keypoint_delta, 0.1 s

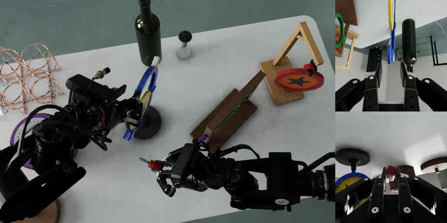R -26 898 121, -68 70 22, -42 -12 -90, 20. L -87 716 265, 37 68 63, -88 5 46, 36. Camera 1011, 0 96 30, 100 0 0

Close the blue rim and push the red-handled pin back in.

R500500500491497481508502518 L530491535475517489485521489
